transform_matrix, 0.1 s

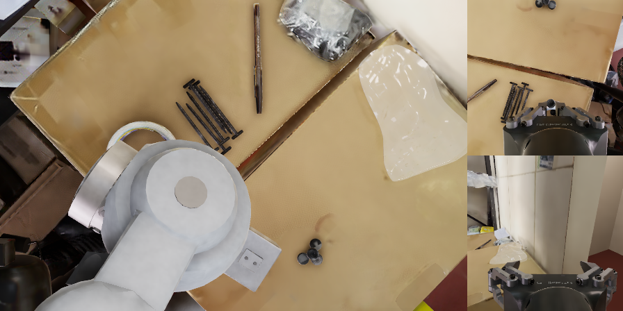R 420 -342 180, 93 26 -28, 27 -96 1, 102. L 535 164 98, -1 -3 -100, -84 54 -1, 15. Camera 593 151 720, -3 -7 -100, 2 -100 7
right matrix: 0.265 0.270 0.926 0.420 0.081 -0.963 0.258 -0.342 0.961 0.007 -0.278 0.180; gripper: 0.102
left matrix: -0.536 -0.844 -0.010 0.535 -0.844 0.536 -0.028 0.164 0.029 -0.006 -1.000 0.098; gripper: 0.015

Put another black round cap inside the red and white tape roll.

left matrix: -0.594 -0.805 -0.004 0.549 -0.804 0.593 -0.028 0.186 0.025 -0.014 -1.000 0.093; gripper: 0.000
